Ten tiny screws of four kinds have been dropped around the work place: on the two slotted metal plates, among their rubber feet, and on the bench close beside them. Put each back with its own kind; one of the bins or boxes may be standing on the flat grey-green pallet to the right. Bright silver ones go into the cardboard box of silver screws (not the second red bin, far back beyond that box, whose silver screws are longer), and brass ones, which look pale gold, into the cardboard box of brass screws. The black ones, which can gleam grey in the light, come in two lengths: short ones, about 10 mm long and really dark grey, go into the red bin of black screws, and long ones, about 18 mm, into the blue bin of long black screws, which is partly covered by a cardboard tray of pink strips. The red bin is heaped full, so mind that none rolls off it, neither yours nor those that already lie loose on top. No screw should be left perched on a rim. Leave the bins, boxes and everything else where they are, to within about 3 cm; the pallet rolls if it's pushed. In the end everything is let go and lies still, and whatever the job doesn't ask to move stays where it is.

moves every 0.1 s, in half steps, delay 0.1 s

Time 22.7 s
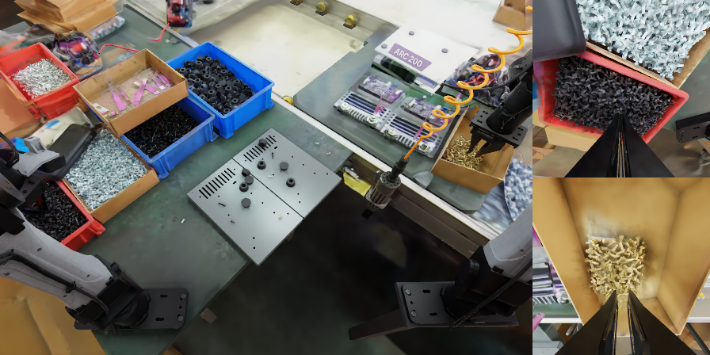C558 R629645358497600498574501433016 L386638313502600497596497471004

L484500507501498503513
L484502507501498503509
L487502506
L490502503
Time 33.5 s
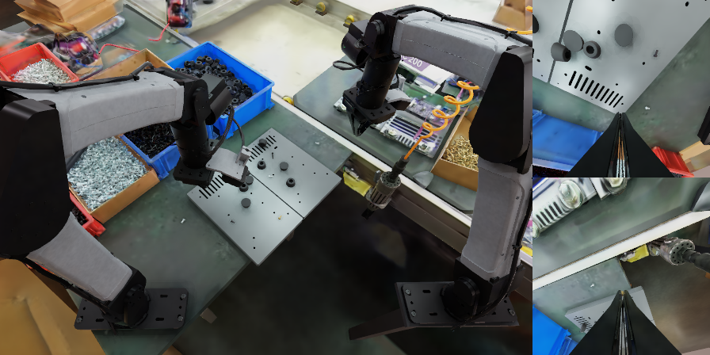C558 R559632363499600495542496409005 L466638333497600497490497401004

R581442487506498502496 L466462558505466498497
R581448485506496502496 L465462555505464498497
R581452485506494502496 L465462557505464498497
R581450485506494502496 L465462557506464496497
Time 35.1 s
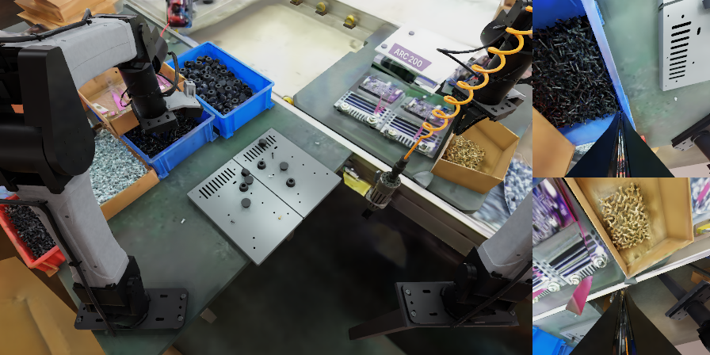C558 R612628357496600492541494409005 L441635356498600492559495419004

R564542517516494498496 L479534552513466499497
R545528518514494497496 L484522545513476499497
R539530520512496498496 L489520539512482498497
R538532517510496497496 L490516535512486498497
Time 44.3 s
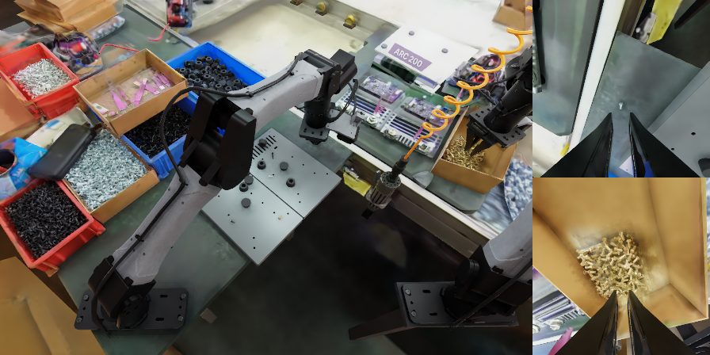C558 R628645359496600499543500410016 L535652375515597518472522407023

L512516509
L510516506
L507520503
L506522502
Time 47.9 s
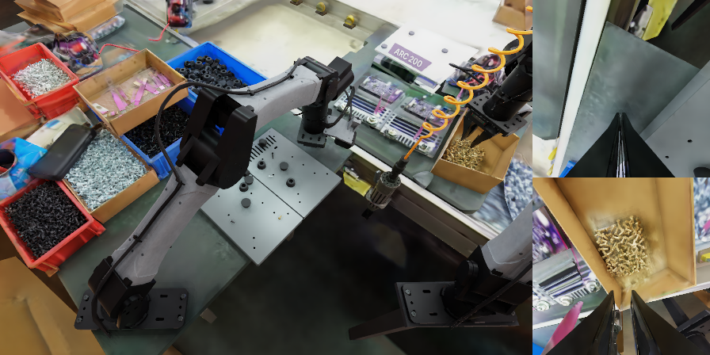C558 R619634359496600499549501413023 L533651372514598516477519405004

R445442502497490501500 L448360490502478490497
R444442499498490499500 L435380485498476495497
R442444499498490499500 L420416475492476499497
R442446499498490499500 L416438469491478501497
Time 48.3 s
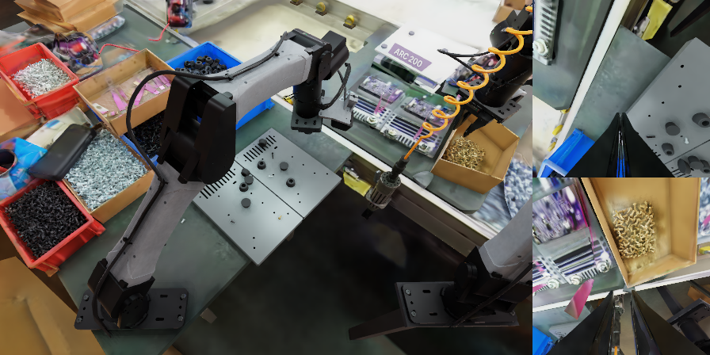C558 R610625360497600499555501416023 L525638370513598515488517402004

R438454499498490499500 L414448468494478498497
R435464500498490499500 L420444473502480494497
R430476498498490499500 L425438479506480491497
R429484500500492500500 L432436488511480489497
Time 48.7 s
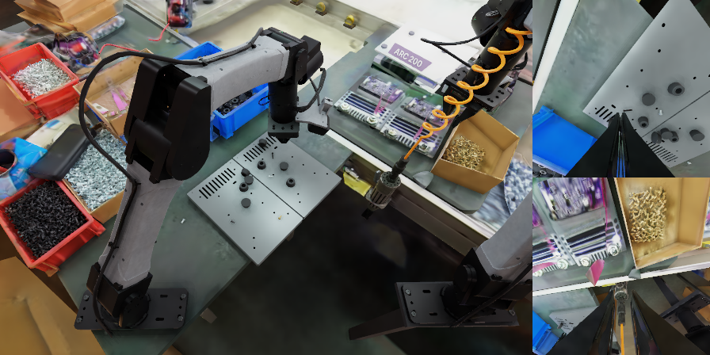C558 R599620360497600497561500421023 L509639362505600506499506400004

R427492499500492500500 L433438491511480487497
R429496500502492501500 L432446488511480489497
R428500497502492501500 L431450485511480489497
R427506495502492501500 L431452485510480491497
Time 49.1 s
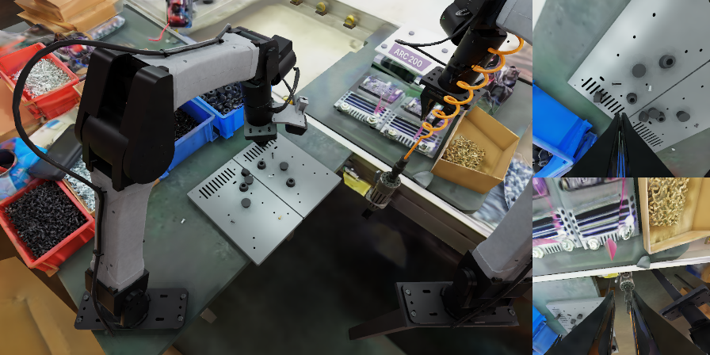C558 R587619359497600497566500425023 L496636357505600505510504401004

R426512490502492501500 L429452485510480491497
R426518490502492501500 L429452485510480491497
R429520489502492501500 L428456482509480493497
R429518489502492501500 L426458481511480494497
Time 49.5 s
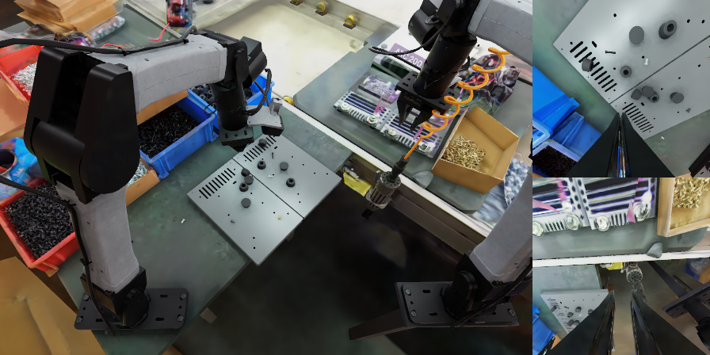C558 R575621356498600496571499430023 L483635352505600503521502402004

R431518485504492501500 L426460479510482496497
R429518483504492501500 L425462479509482495497
R431518479504494501500 L426462481508482497497
R430516481504494501500 L423466478508482497497
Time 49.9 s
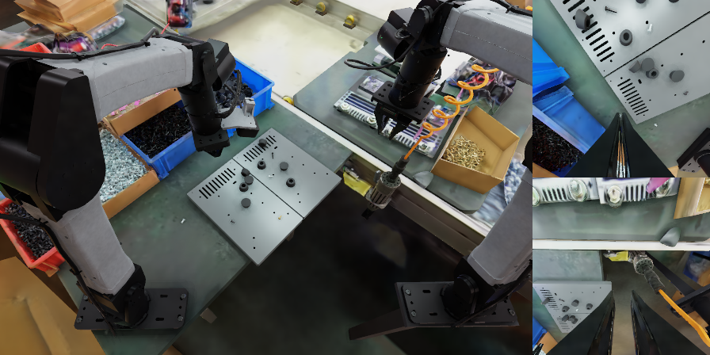C558 R564624352498600496576499435023 L470634348505600502533501405004

R432518477504494501500 L422468474507484498497
R433518473504492501500 L420470468504484500497
R435520470502492501500 L421468471506486500497
R435518468502492501500 L419472470504486500497
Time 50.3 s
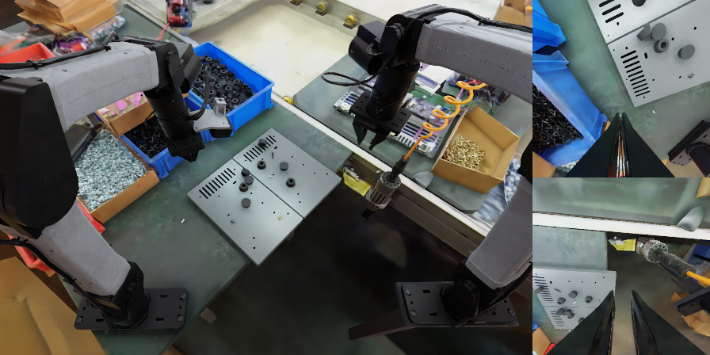C558 R553627347498600496580499440023 L457633344504600501545499411004

R437518469504492501500 L419472470504488501497
R439520465504492501500 L419474472504488501497
R439518465504494501500 L418476474503490503497
R437518464504494501500 L417478476503490503497
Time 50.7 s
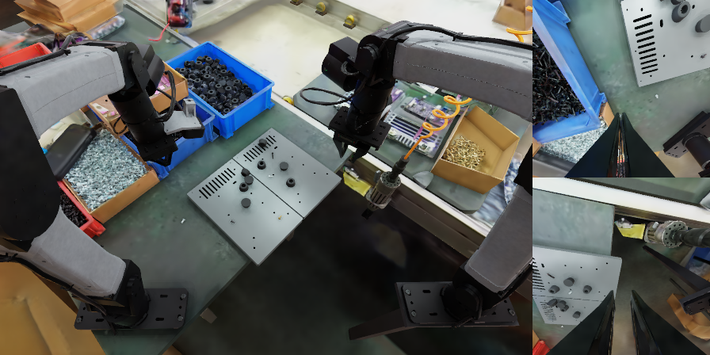C558 R544629340499600496584499445023 L443632340504600499555498416004

R437518464502494501500 L416486479505490504497
R439520463502492501500 L415494481504490506497
R439524463500492500500 L417504487504490506497
R440528461500492500500 L417508497505490509497
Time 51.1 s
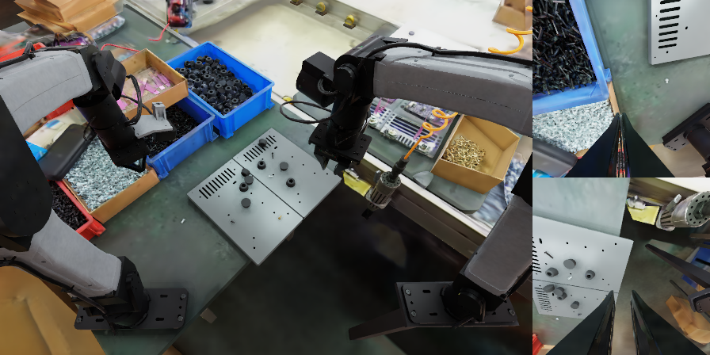C558 R534630333498600498587501451023 L430634336504600497564495423004

R438532460499492497500 L416516505505490509497
R439538459497492497500 L416526512503490510497
R438542460498492495500 L435530513503494510497
R439542465498494495500 L454528514505500509497
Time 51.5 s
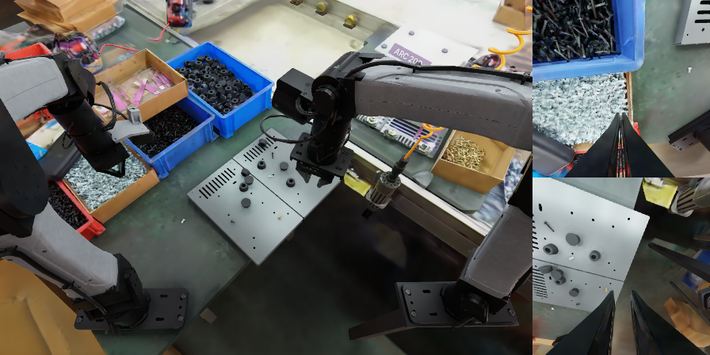C558 R525632325498600498590501456023 L418639336503600495571494430004

R454532480 L473514513508506507497
R456526485501498498500 L484500509508506507497
R459522488500498500500 L486492507508506507497
R458524488501496498500 L487490506506504507497
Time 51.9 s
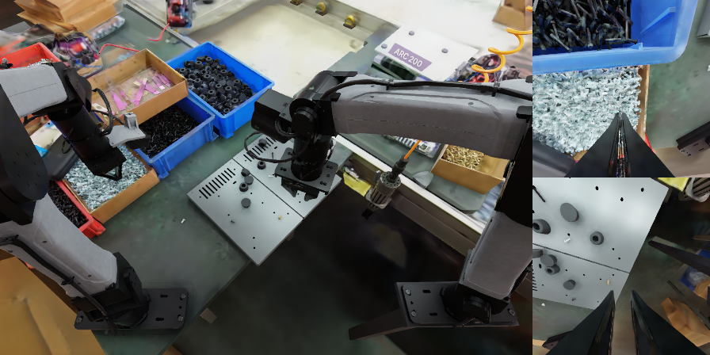C558 R519635320498600497591501459023 L416642337503600496571495430004

R459524488 L488488504506504507497
R465524490 L488488502506504507514
R472522495 L491488501504504506513
R474522496 L493488502505502504509
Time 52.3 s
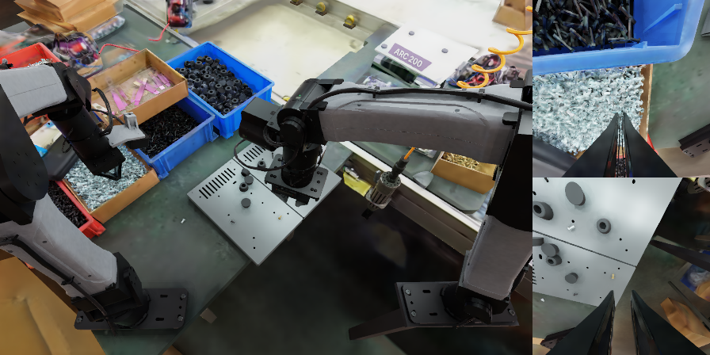C558 R515636317498600497592501461023 L415642338501600496570496429016

R474522496 L495488502
R474524494501498498500 L497490501
R474524494 L500494500
R479522498
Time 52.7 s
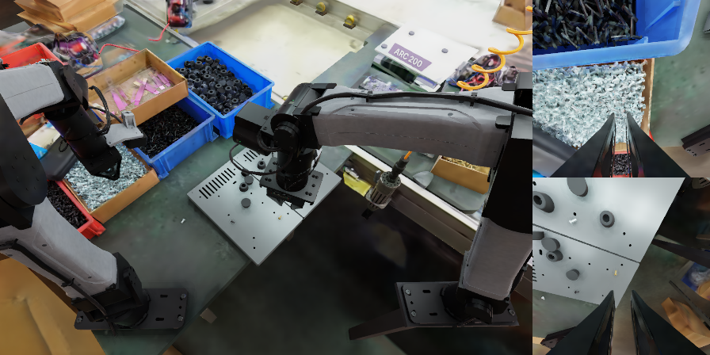C558 R513636316498600498592501461023 L414641338499600498570499428016

R484522502
R485522505
R487520506
R487520506
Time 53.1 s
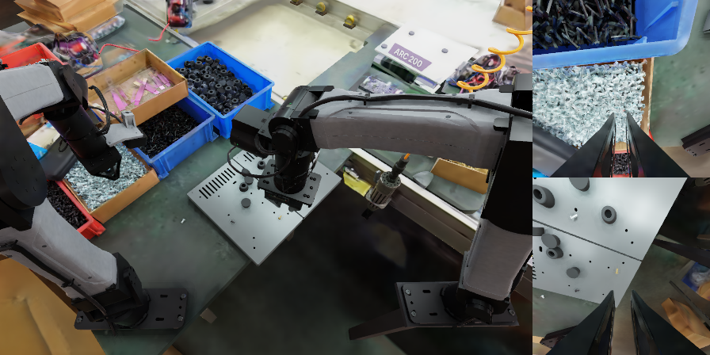C558 R512637316498600498592501461023 L414641338500600498570499428016

R490516503
R496510500
hold
hold
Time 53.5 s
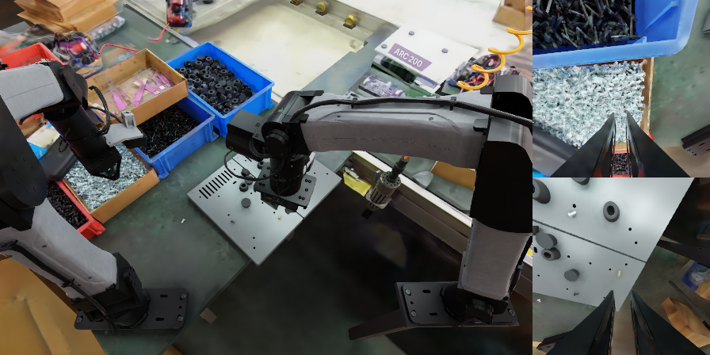C558 R511639316499600497592500462023 L415641338500600498570499428016

hold
hold
hold
hold
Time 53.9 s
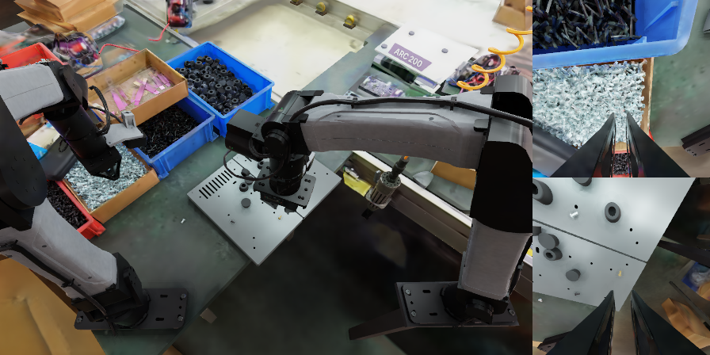C558 R510639316499600498592500461023 L415641338500600498570499428016

R497530503 L508488497
R494560504 L516474493
R497558503 L514474493
R505566498 L533468483500490500508
R503560499 L552466473500482500508
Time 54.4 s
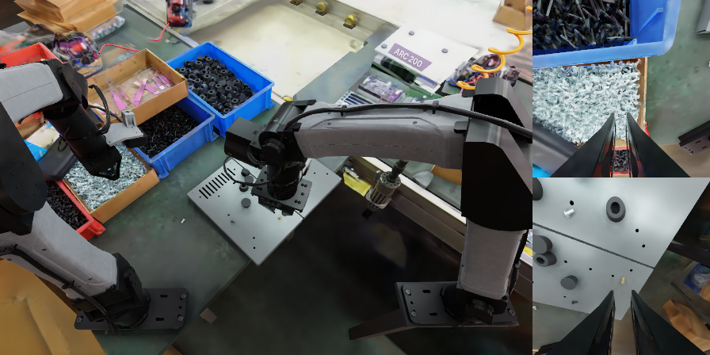C558 R509646317499600498592500461023 L416638337499600498570499429019

R503550499 L570474463498478499500
R503544499 L579486452496474499500
R505530498 L576502449494470498500
R508520497 L574512450496468499500
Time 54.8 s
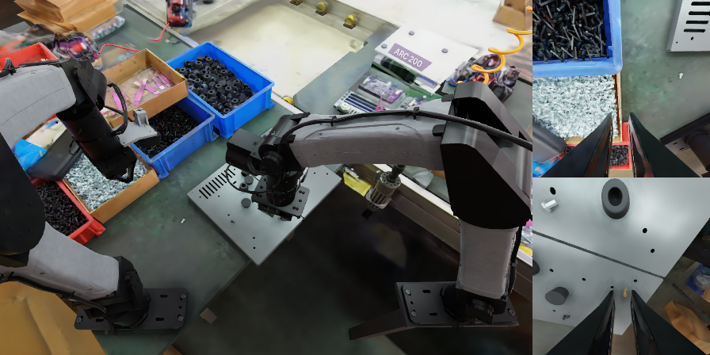C558 R509651317498600498592501461023 L428635331499600499575500434023

R509514495 L572518455496466499500
R511512494 L571520462498466499500
R513512494 L568520469502466501500
R513512494 L559518476504468501500
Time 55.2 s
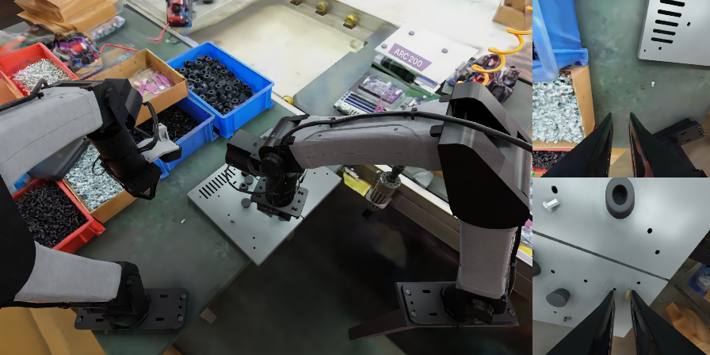C558 R508652317497600499592502461023 L441639323499600496582498443023

R511510494 L547514484504470500500
R510506496497500497476 L536510491504474500500
R509504495497500497476 L531508493504478500500
R506502496497500497491 L528508494504484500500
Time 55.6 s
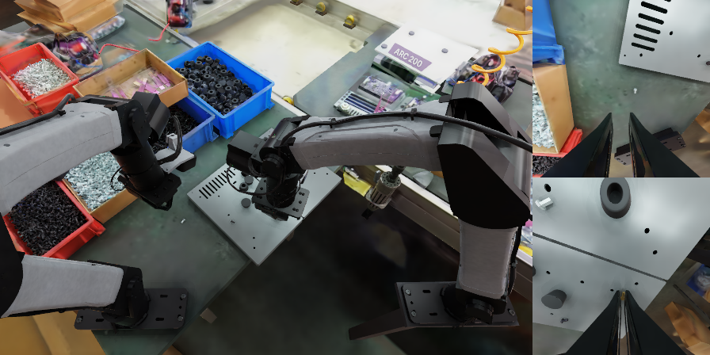C558 R509652317498600498592501461005 L447641319499600497587499451023

R506502496 L523506496504486500500
R506500496 L520504497503488499500
R506500496 L518504498503490499500
R506498496 L518504498503492499500
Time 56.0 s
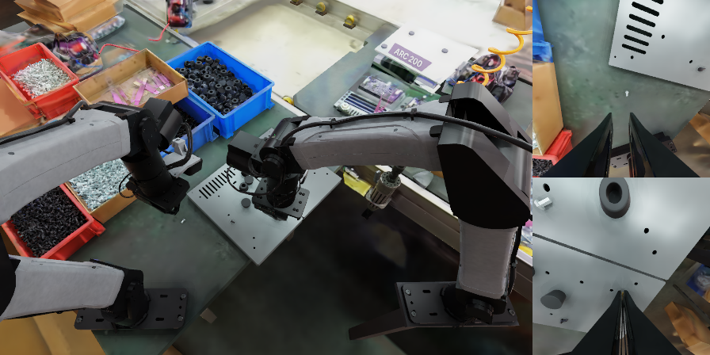C558 R509652317498600498592501461005 L451642317499600497589499455023

R506498496 L516504498503494499500
R506498496 L516502498
R506498496 L513500501
R506498496 L507500503
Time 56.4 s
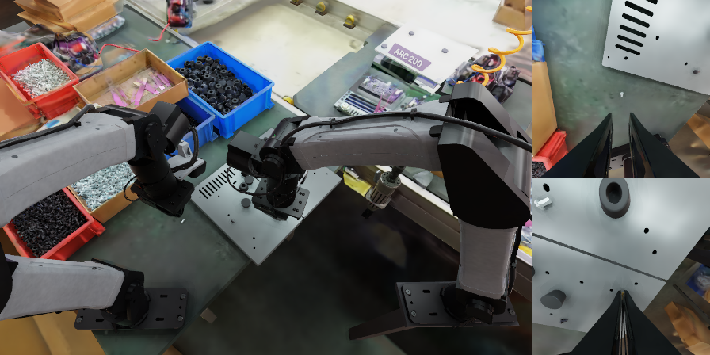C558 R509652317498600498592501461005 L453643316499600497590499456023

R506498496 L505500504
R506498496 L503500503
R505498498 L503500503
L503500503
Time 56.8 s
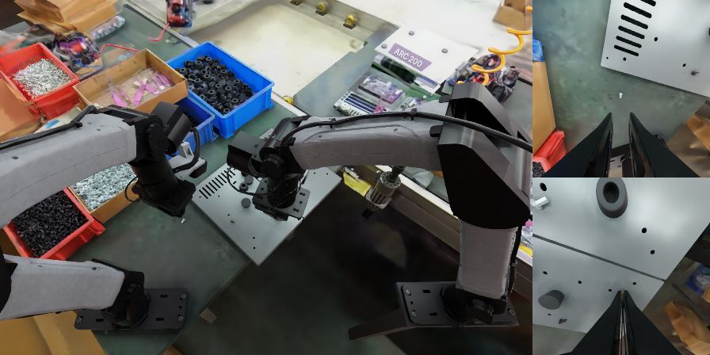C558 R510652316500600498592499461005 L453643316499600497590499457023

L503500503
R495498502
R493498502
R493498502
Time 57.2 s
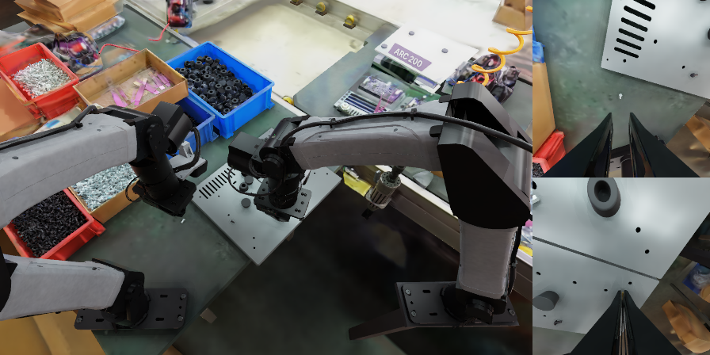C558 R511652316501600497592498461005 L453643317500600498590500457023

R493498502
R493500502
R493500502
R493480502 L500528500
R495462502 L501558503
R500442506 L501572503
R506430507 L503572508
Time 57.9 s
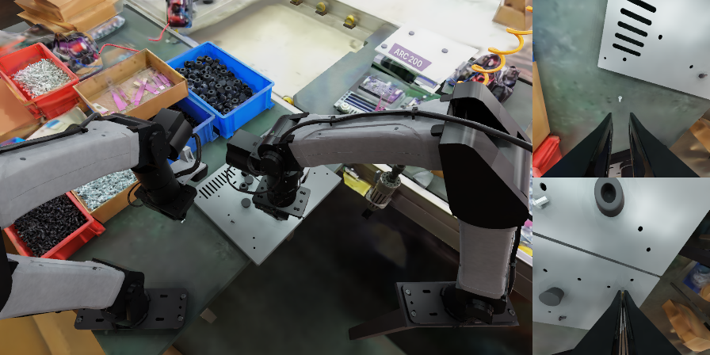C558 R509649316500600496592499461005 L453650315499600496590499457023

R529430518 L505550515
R552432531 L505536519507500498500
R570438547 L504520517
R576442552505498504496 L502512512
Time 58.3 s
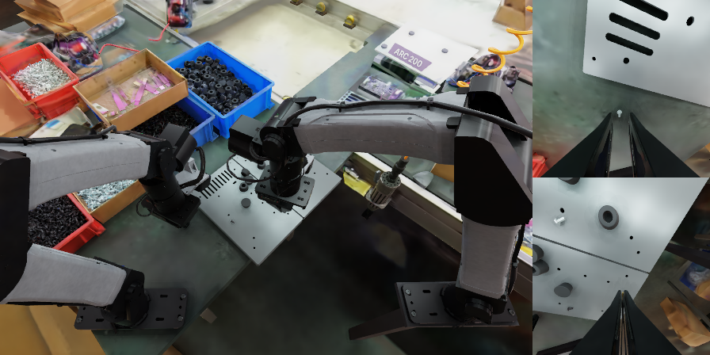C558 R514643321501600495592498460005 L453656316500600498590500457023

R579452546503496503496 L502506505
R578460542504494501496 L500506504
R576462541504492501496 L501506503
R576460543504492501496 L501506503
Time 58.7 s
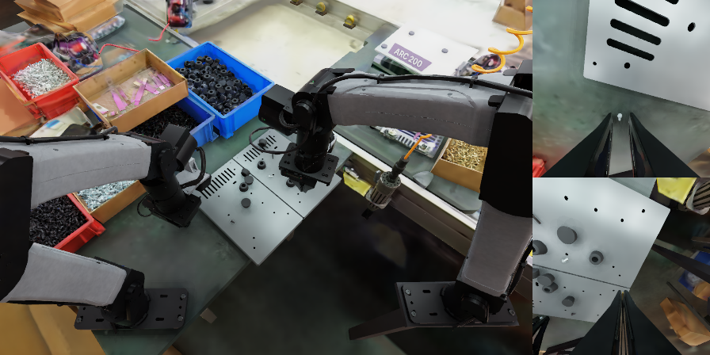C558 R525638329500600495591498458005 L453656316500600499590500457023

R576458543505492504496 L499502502497500501476
R577458544505492504496 L499498502497500501476
R576458543506492502496 L500498500497500501492
R574458540504490501496
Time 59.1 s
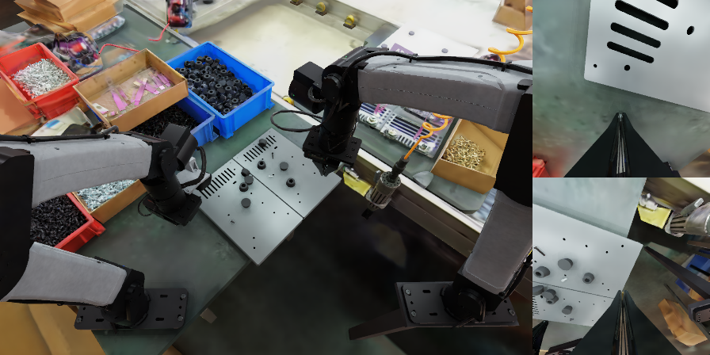C558 R537635338499600495591498458005 L454656317500600499590500457004

R572458541504490501496
R570454545507490503496
R570450547509492506496
R570450545509492504496
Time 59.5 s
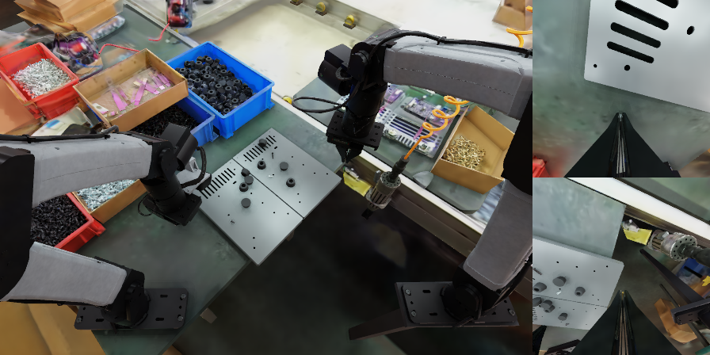C558 R549633345500600493591497458005 L454656317500600498590500457004

R572448541509492504496
R573450540509490504496
R575452534507490503496
R577452533507490503496
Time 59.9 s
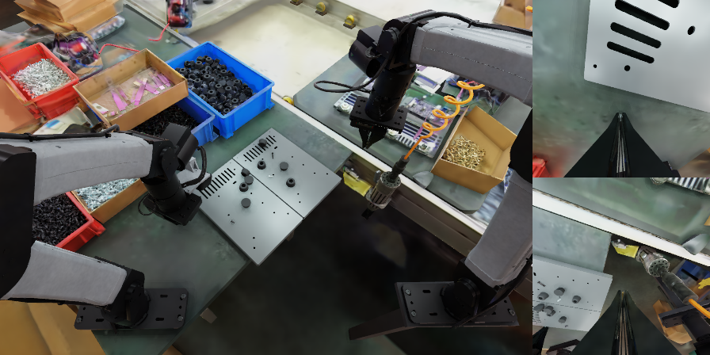C558 R561629352499600494591498458005 L454656317499600498590500457004

R577452528508492501496
R578456525506492500496
R579460518506492500496
R582460515504490500496
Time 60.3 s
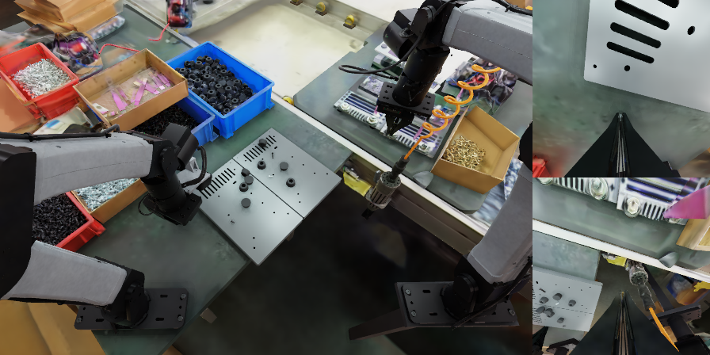C558 R574624357498600495591500458005 L454656317499600498590500457004

R584464512504490500496
R584464510504490500496
R584472505504492500496
R585478502504492500496
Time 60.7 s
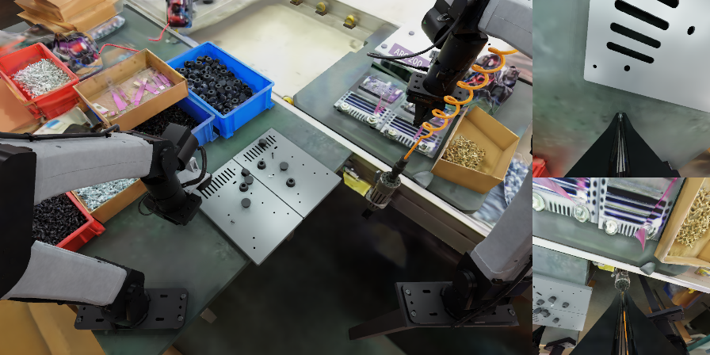C558 R588620360497600495591501458005 L454656317499600498590500457004

R584488499503492499496
R584492499504490500496
R580506499504490500496
R576520498505490498496
